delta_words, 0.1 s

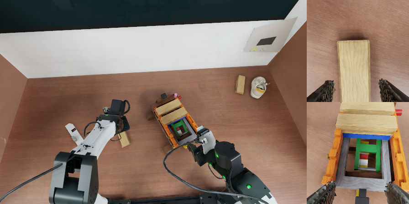R 168 676 186, -41 58 71, 87 0 50, 50. L -181 797 291, -11 95 28, 91 -1 40, 48. Camera 865, -1 88 48, 100 1 0

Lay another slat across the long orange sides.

R right 0 tipaway 0 open 1 L down 6 away 1 tipaway 0 open 17
